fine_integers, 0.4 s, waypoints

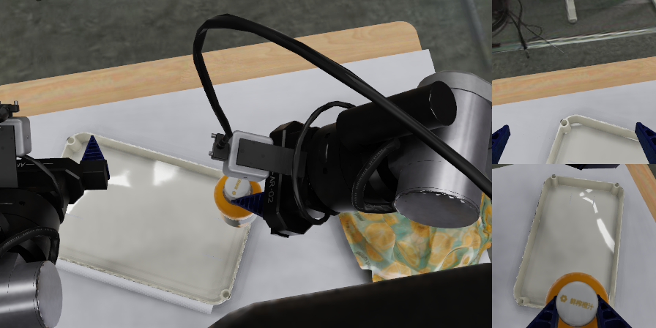R 319 -6 251, 18 65 -74, 96 -27 0, 30. L 443 227 184, 81 -11 -58, -14 -99 -1, 103. Camera 138 19 957, 28 -5 -96, -18 -98 0
31915,-554,25121,-20547,-15625,-7995,3029,44270,22667,18377,27298,-2046,14188,10340

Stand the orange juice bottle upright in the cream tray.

32341,4894,21927,-20678,-15385,-8091,0,44270,22667,18377,27298,-2046,14188,10340
